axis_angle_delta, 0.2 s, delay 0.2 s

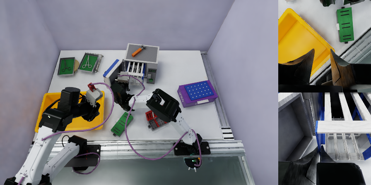R 423 67 98, 98 -17 -8, -17 -99 0, 3. L 160 207 202, 50 -50 -71, -71 -71 -1, 35. Camera -168 7 956, 49 -2 -87, -3 -100 1

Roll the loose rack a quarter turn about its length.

right position: 3.8 -0.2 -0.1; rotation: -0.39 0.26 0.88 2.1; gripper: 0.0
left position: 0.0 0.0 0.0; rotation: 0.82 -0.29 -0.50 0.1; gripper: 3.6
